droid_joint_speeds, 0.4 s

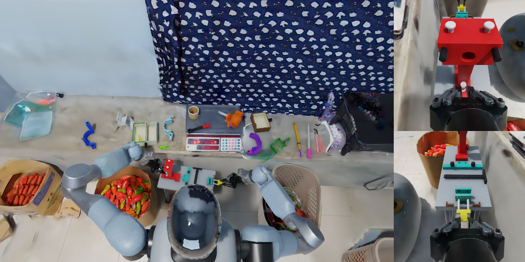R joints -43 42 -6 89 6 -12 -58, 400 -142 -73, 8 65 -76, 99 -12 0, 16. L joints -22 -37 85 -80 -36 -3 48, 443 203 -42, -6 -51 -86, -99 13 -1, 13. Camera -88 -12 1334, 52 2 -85, 4 -100 0

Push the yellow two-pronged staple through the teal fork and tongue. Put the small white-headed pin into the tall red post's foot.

[0.00, 0.00, 0.00, 0.00, 0.00, 0.00, 0.00, 1.00, 0.01, -0.01, 0.00, 0.01, 0.00, 0.00, -0.01, 1.00]
